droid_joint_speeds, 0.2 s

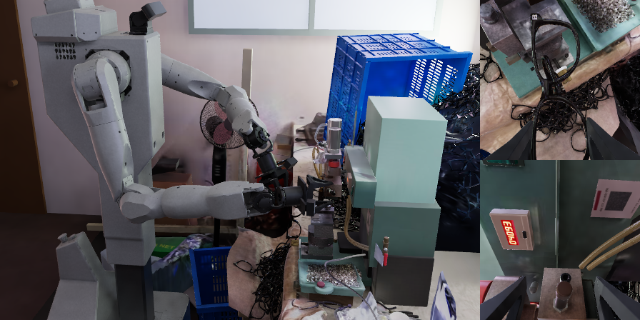R joints -14 -8 -14 87 -102 -32 -14, 751 -326 309, 95 31 0, 0 0 -100, 59. L joints 66 13 -86 -87 113 38 -57, 605 -193 238, 44 -26 -86, -51 -86 0, 46. Camera 642 -1749 927, -11 93 -34, 99 11 0

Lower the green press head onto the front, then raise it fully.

[0.00, 0.00, 0.00, 0.00, 0.00, 0.00, 0.00, 0.33, 0.00, 0.00, 0.00, 0.00, 0.00, 0.00, 0.00, 0.66]
